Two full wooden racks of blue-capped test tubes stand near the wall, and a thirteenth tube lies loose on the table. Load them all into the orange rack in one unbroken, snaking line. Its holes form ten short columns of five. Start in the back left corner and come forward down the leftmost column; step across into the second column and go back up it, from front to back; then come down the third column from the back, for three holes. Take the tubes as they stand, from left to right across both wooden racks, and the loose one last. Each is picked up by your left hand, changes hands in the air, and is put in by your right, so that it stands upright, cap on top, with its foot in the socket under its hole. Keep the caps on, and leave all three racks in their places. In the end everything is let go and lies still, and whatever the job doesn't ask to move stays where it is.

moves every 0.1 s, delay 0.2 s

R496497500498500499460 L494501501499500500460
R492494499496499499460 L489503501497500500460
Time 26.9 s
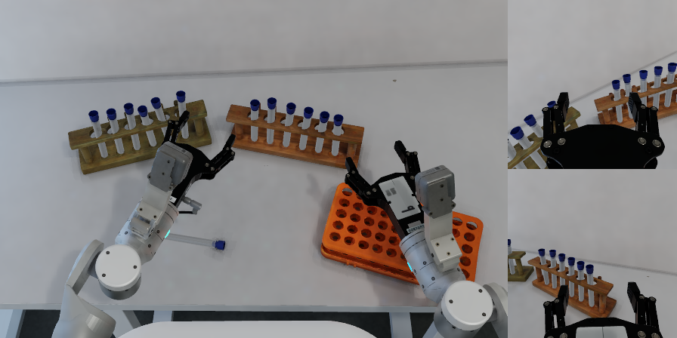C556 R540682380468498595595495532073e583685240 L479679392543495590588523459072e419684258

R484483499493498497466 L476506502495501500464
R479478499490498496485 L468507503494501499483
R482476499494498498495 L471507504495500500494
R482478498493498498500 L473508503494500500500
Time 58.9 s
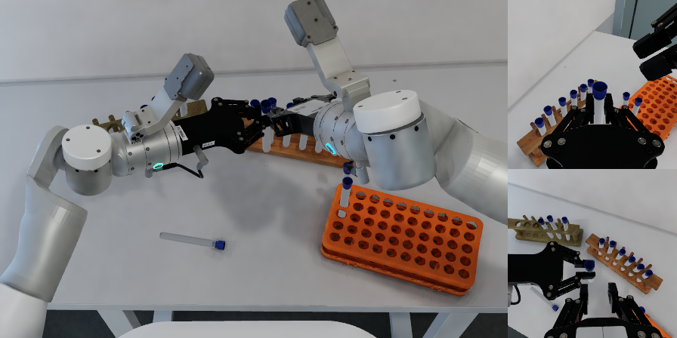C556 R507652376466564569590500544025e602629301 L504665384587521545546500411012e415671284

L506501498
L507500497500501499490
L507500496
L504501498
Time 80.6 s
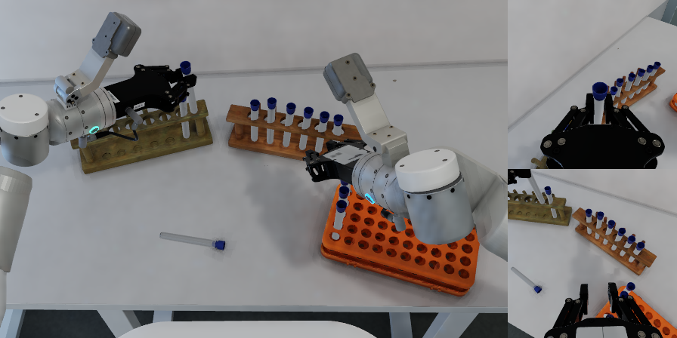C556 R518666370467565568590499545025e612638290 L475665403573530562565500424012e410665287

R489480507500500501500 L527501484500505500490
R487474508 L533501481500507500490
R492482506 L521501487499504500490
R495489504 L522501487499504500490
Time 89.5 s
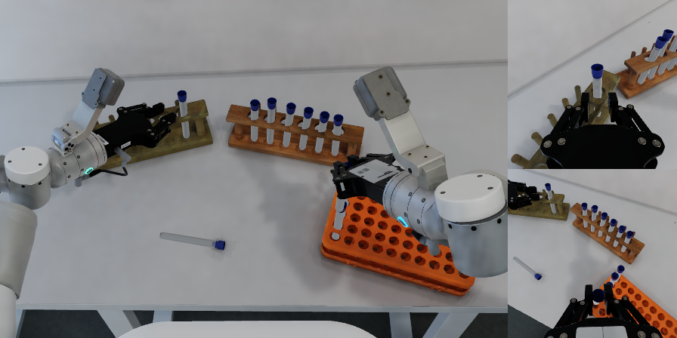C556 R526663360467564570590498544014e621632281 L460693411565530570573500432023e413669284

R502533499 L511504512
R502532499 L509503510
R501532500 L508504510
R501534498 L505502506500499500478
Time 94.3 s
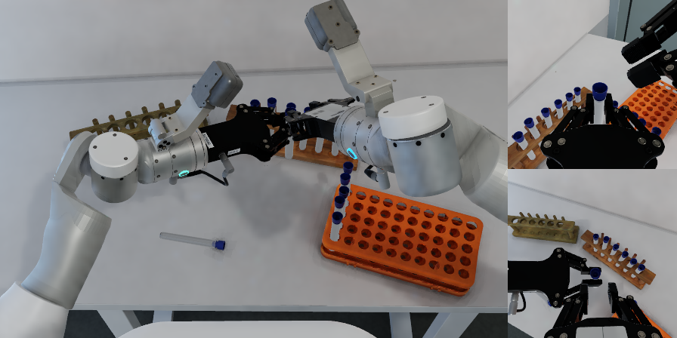C556 R512652374466564569590501544025e606631297 L512665381587521544545500411012e419673284

hold
hold
hold
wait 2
R497505504
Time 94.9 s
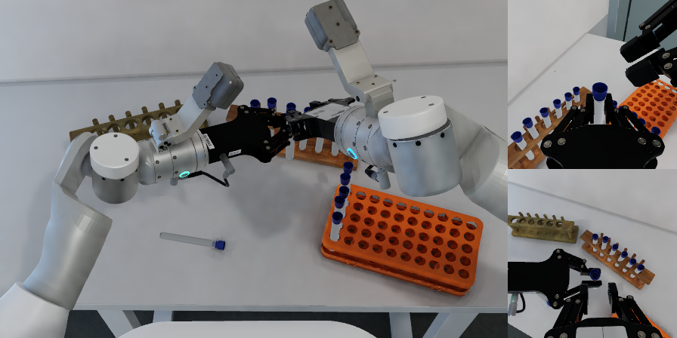C556 R512652374466564569590500544025e606631298 L513665381588521544545499411012e419673284

R495510507
R492515511
R491518513
R492516512
R494514510
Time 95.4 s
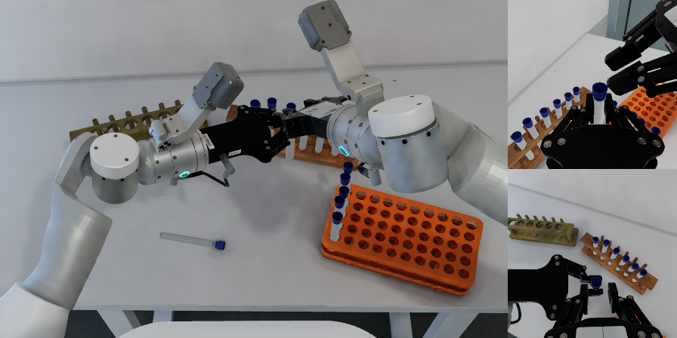C556 R510655378466564569590500544025e604632299 L513665381588521544545499411012e419673284

R496508505499500500475
R499504501499500500475
R500501500500500500487
R500501500500500500487
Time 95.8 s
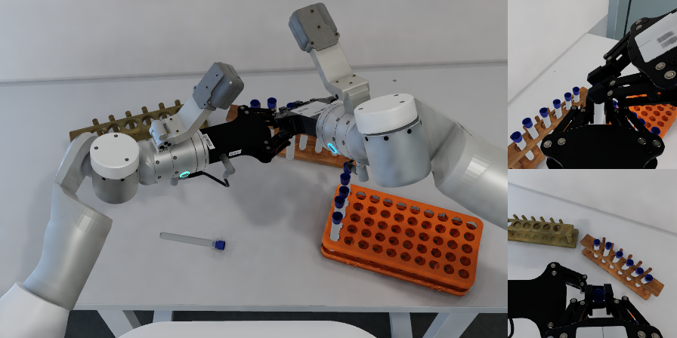C556 R508659381466564569590501544014e602633300 L513665381588521543545499410012e420673284

R500501500500500500487
hold
hold
L500500501500500499514
L500500501500500499513
L500500500500500500509
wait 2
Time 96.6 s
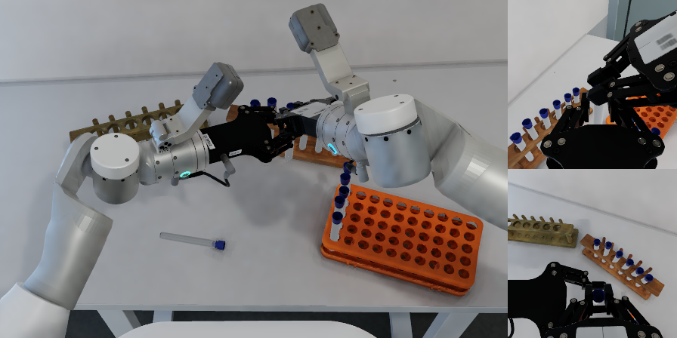C556 R508660381466564569590501544014e602634300 L513665381588520543545499410022e419673283

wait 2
L495499498
L490498495
R504500496 L484500495500499500500
R508501492 L480503497500498500500
R516502484 L481513508499495501500
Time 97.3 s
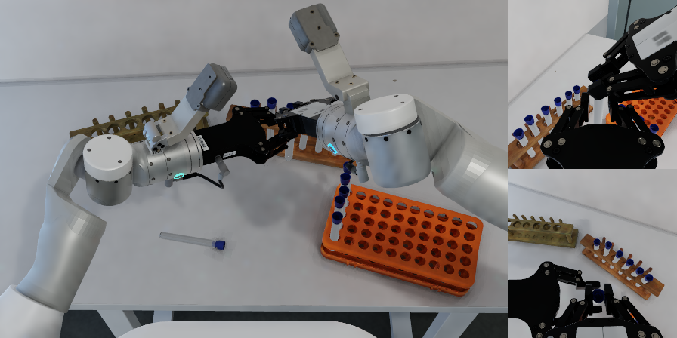C556 R509660381466564569590501544014e603633300 L510665380588520544545499411023e418673282

R523502477500500499490 L484521517499492502500
R517501483 L491517514499494501500
R517501483 L492517514498495501500
R522502477 L488522520498493501500
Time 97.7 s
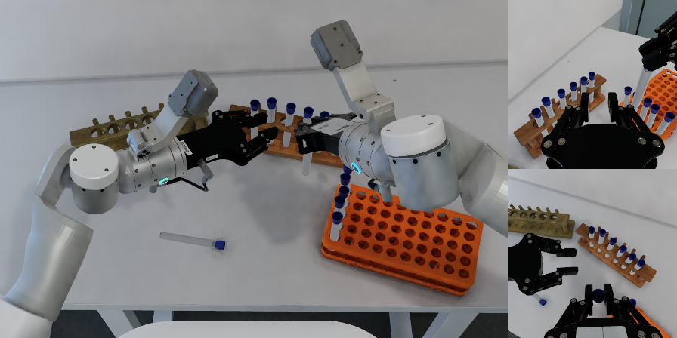C556 R515661375466565569590500544014e609633294 L503670384584522550551500414023e416674280

R524502475 L487524522499492501500
R521502477501499499490 L488525521499491502500
R519502480 L488526521498491502500
R517501483 L489523519498493501500
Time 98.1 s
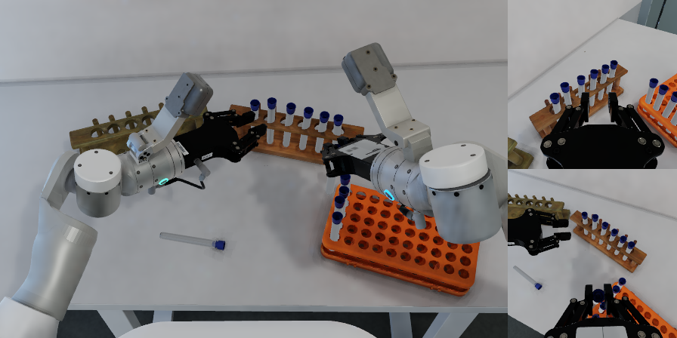C556 R524661366467565569590499544014e617632285 L498678392577525558560500420023e418675280

R510500489 L494514512499496501500
R506500494 L495510510499496501500
R504500495 L495510511500496500500
R504500496 L495511510500496500500
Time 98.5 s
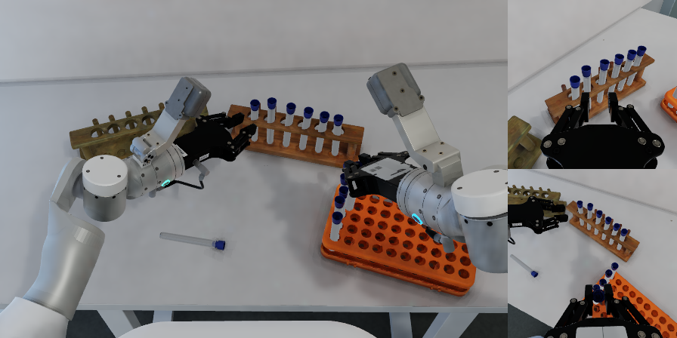C556 R529662360467564569590499544014e623630278 L494687398571528565567499426023e420676280

R502500496e501503496 L495509509499497501500
R502499497 L497507507499498501500
R502500498 L497505506
L499502504500499500500
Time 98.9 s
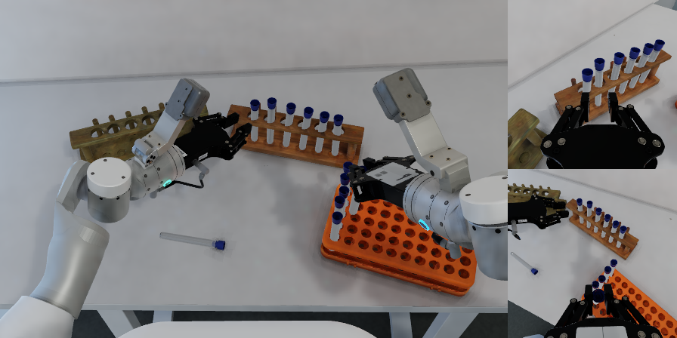C556 R531662359467564569590499545014e624630276 L492691402568529568571499429023e422676281

L499502504500498500500
L499503505
L498505505500498500500
L497504504
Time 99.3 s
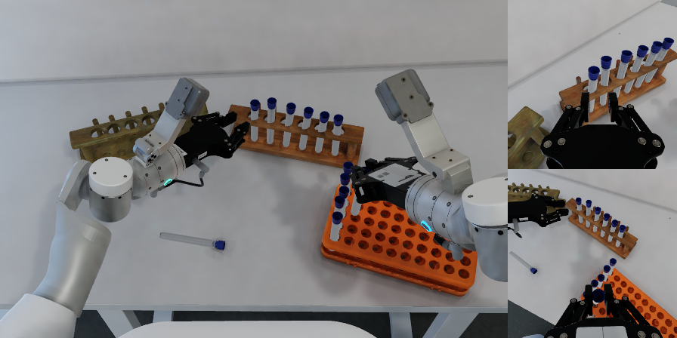C556 R531662358467564569590499544014e624630275 L491692404566529569572499431023e423676282

L499501502
hold
hold
hold
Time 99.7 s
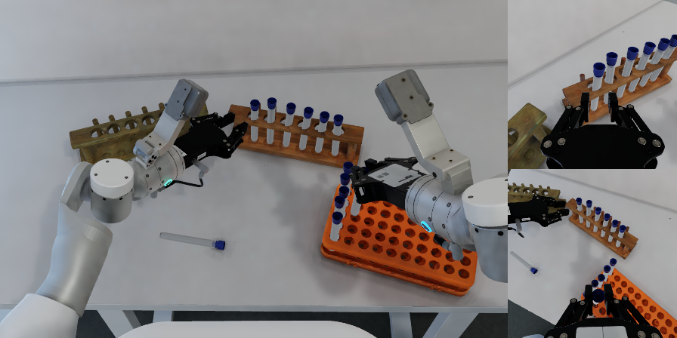C556 R531662358467564569590499545014e624630275 L490694405565529570573499432023e423676282

R500506500 L505501506
R500513500 L509503510
R500526499498500499490 L513505512
R500535499 L513505514
R500533500 L511504512
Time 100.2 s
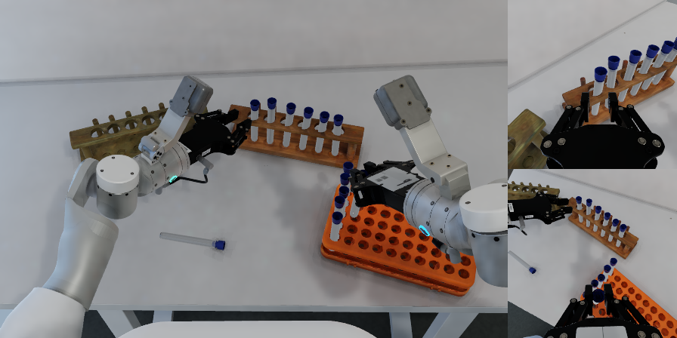C556 R531665358467564569589498545014e624632274 L492695408565529570574500432023e426675284

R500532499 L509503510
R500533499 L509504509
R500534498 L505502507500500500477
R500531498 L500500505500500500477
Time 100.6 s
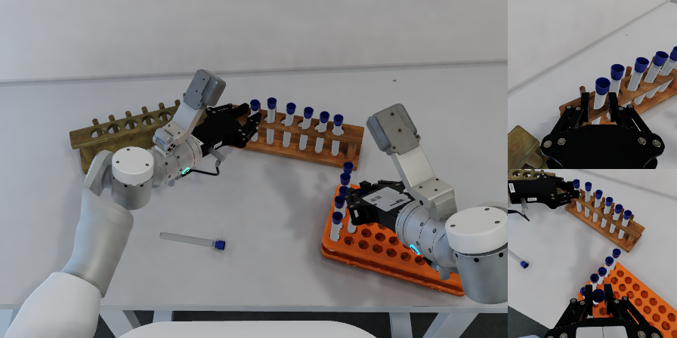C556 R531678359467564569589498545014e624635273 L496697412565529570574500432023e430674289

R500526499 L498500502500500500489
R500524499 L500500500500500500489
R500519499 L500493499500500500489
R500516499e497510498 L500487499
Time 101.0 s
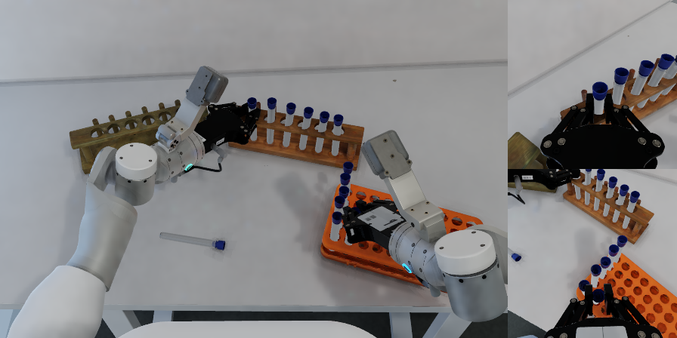C556 R531689358467565569589498545014e623638272 L497697414565529570574499432012e431673290

R500509500500501500514e498508498 L499475500
R500504500500501500506 L499467500
L499470501
R500496501 L499471501
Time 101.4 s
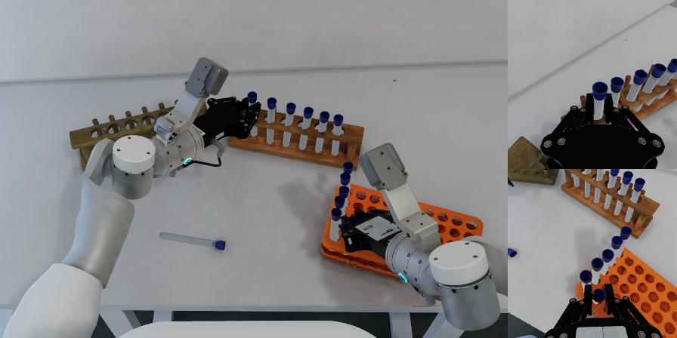C556 R531694358467565569589498545019e622641272 L497691413565530570573499432012e430672290

R500491501 L499468501
R500488501 L500466502
R497474504500500500506 L502464498501501500490
R494461507500500500506 L504461493500502500490
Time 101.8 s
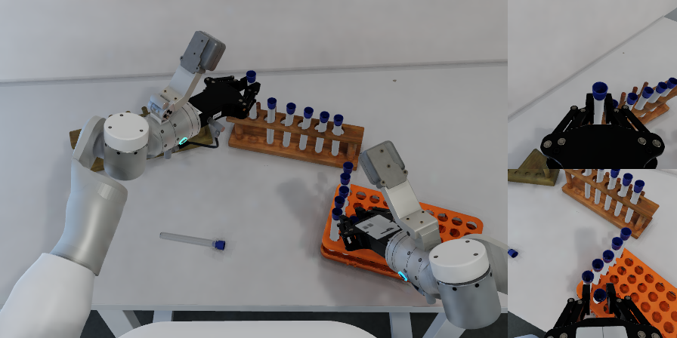C556 R531692358467565568590498545020e622640272 L497678414565530570573499432012e429670292

R488456514 L509470484501506500490
R484463516 L513485476501508500490
R484467517501500502500 L514496472500508501490
R490478512 L510499481500506501490
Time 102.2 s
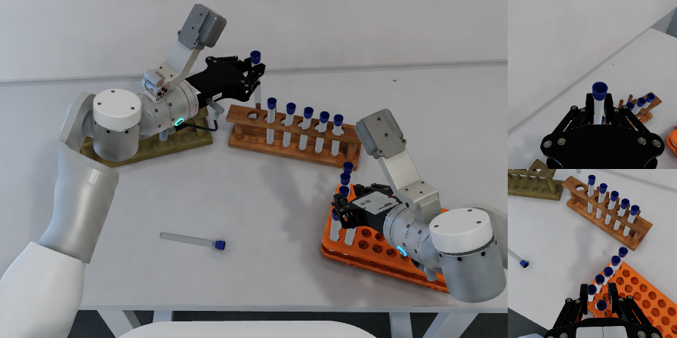C556 R528679360467566568589498545025e621639277 L500666409569529566569499428012e427668293

R491479512 L510501480500506500490
R487474513 L514502472499508500490
R485468516 L517502468499510501490
R490477512e487501514 L511501478500507501490
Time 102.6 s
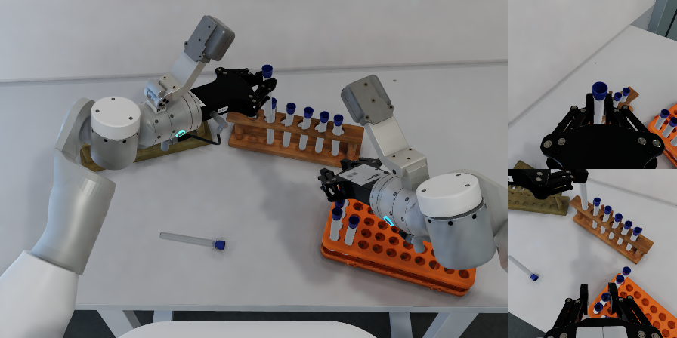C556 R523670365466566567589500545025e616638284 L504665400575529559562500421012e424669291

R492481511e489502512 L509502482500505500490
R491484509 L510502481499506500490
R492483509501501501500 L510502481500506500490
R494485508 L507501486500504500490
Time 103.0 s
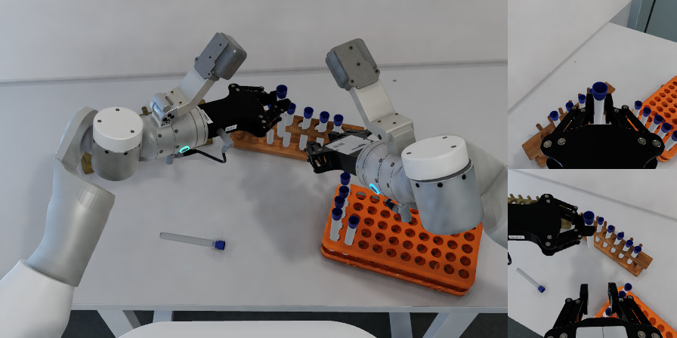C556 R518661369466565568589499545025e611638290 L509665390581530551553500415012e422670289

R495488507 L507502488499504500490
R496490506 L505501490500503501490
R498494503 L503501494
R498495503 L503501494500501500490
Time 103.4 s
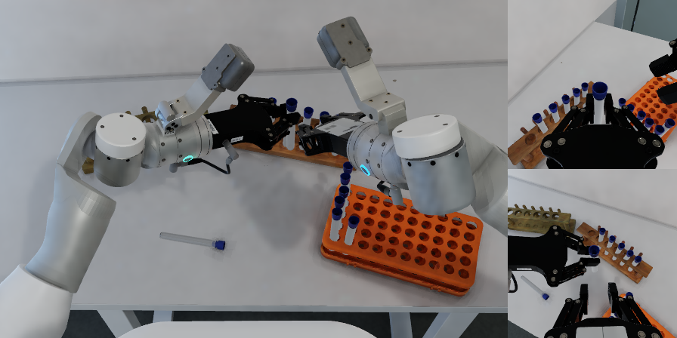C556 R516656372466565568590500545025e608636294 L512665385584530546548499412012e421670288

R497494504 L503502493499502500490
R497493504e499490504 L503502492
R497493504e500489504 L504501493500502500490
R499494503 L503501494
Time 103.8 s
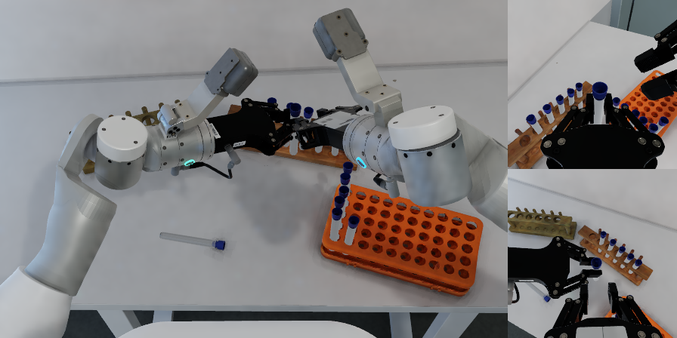C556 R515654373466564568590500545025e607635295 L513665382585530544546500411012e420671288

R499497502 L501502497
L501502498
hold
hold
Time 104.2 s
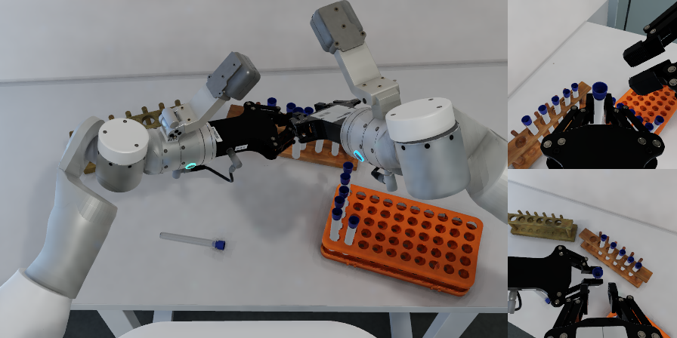C556 R514652373466564569590500544025e607633296 L514665381585530543545500411012e420671287

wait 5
R499505504
R497510509
R494515512
R493517513
R493515511
R494513509
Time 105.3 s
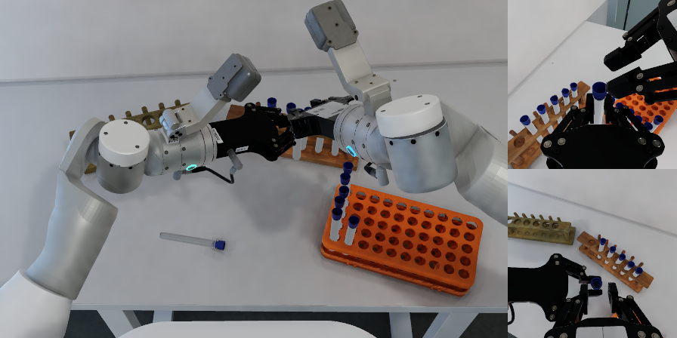C556 R512655378466564569590499544025e605634298 L514665380585530543545500411012e420671287

R497508505499500501475
R499504501499500501475
R500502500500500500487
R500501500500500500487
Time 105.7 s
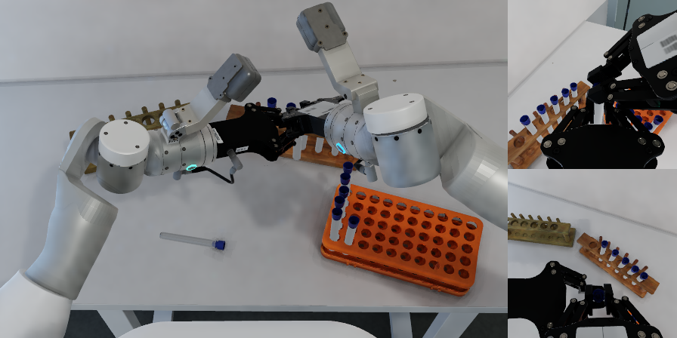C556 R511659381466564569590500544014e603636299 L514665380585530543545500411012e420671287

R501501500500500500487
hold
hold
L500500500500500501514
L500500500500500501513
L500499500500500500510
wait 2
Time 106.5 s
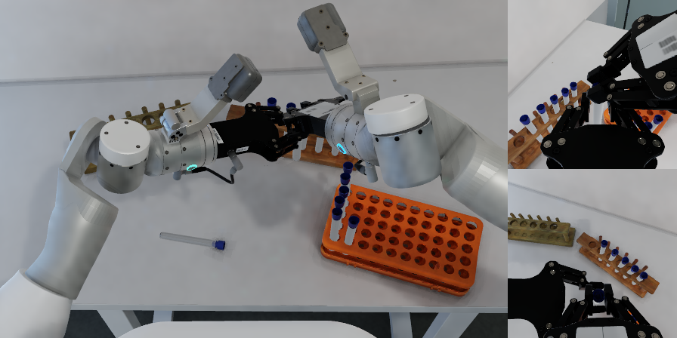C556 R511659381466564569590500544014e603636299 L514665380585531542545500411022e420671287

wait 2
L496498498
L491496496
R503500497 L485498495
R507501494 L481501496500498500500
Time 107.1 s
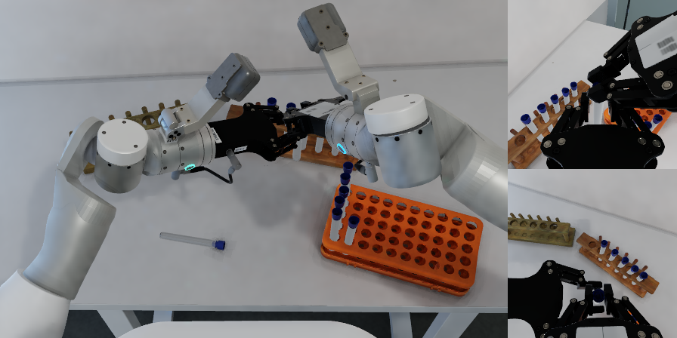C556 R511659381466564569590500544014e603636298 L513665380585531543545500411023e419671286

R516502487 L484513508500494500500
R523503481 L488524519500492500500
R526503480 L490529522499492500500
R525503480500499499490 L491529522499492500500
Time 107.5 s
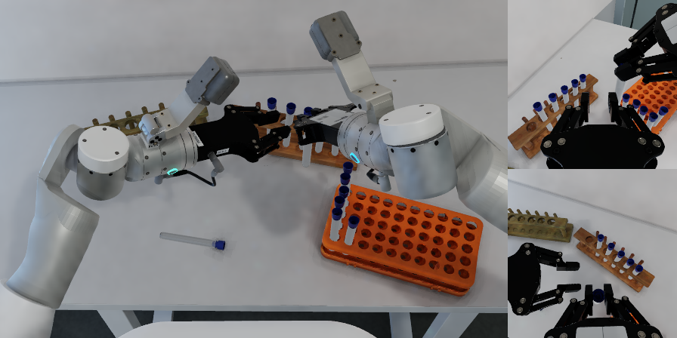C556 R516660377466564569590500544014e607636295 L507667382583530547550500413023e417672284

R524503481 L492527521499492499500
R521503483 L492528521499492499500
R519502485 L492528522500491500500
R516502487 L493526520500492500500
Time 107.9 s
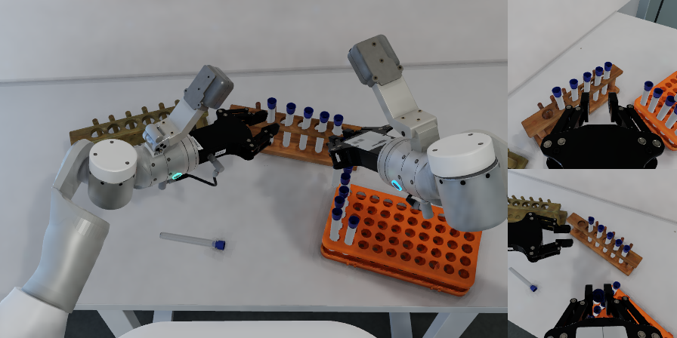C556 R526661369466565569589499545014e617634285 L503677391577530557560500420023e420674282

R510501493 L497517511499496499500
R505500496 L497514509499496500500
R503500497 L496514511500496500500
R503500497 L497514510500496500500
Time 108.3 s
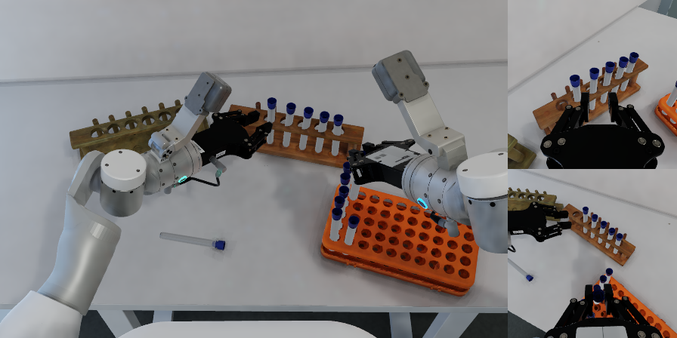C556 R531662365466565569589499545014e622633278 L500686398571530564567500426023e423676282

R503500498 L497512509499497500500
R502500498 L499509506499498499500
R502500499 L498507505500498500500
L499504503
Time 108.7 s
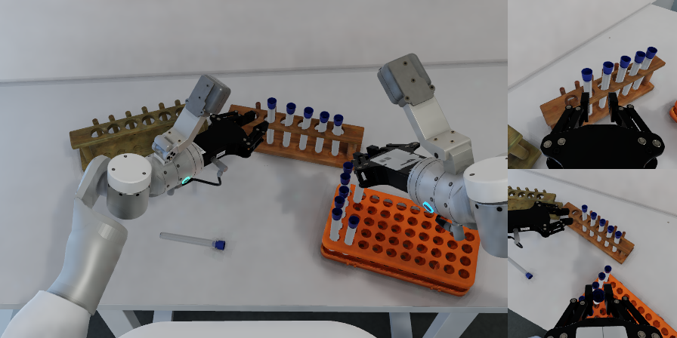C556 R532662364466565569589499545014e623632277 L499690402568530567571499429023e426676283

L499504503500499500500
L499505504500498500500
L499506505
L499505504500499500500
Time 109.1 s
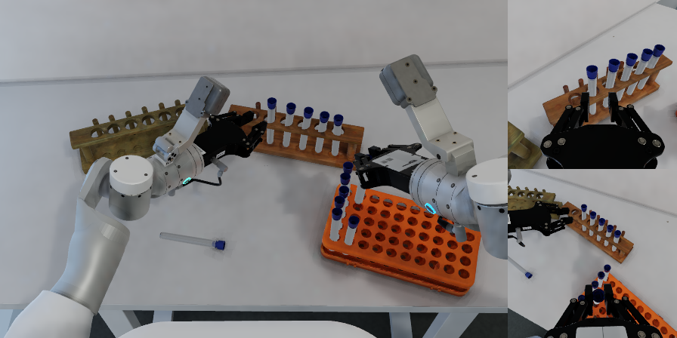C556 R533662363466565569589499545014e623632276 L498692404566530569572500431023e426677283

L499503503
hold
hold
hold
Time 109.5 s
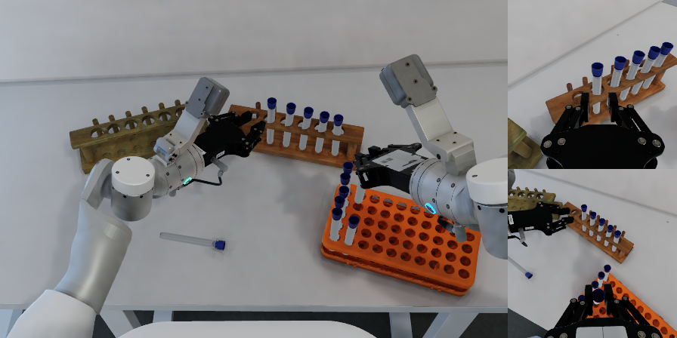C556 R533662363466564569589499545014e623632276 L497694405565530570573500432023e427677284

hold
R500507500 L505502505
R500513500 L509504510
R500526498 L512505512
R500535499 L512505514
R501534498 L511504511
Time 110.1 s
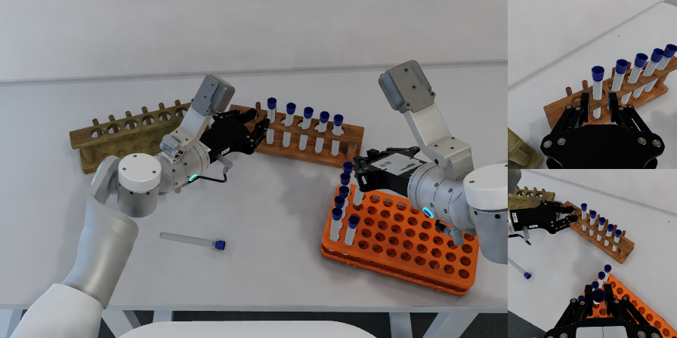C556 R533665364466564569589499545014e623633275 L500695408565530570573500432023e430676286

R501532498 L510503510
R500532499498501500490 L509504510
R500534498 L505502506500500499477
R500531499 L502500501500500499477
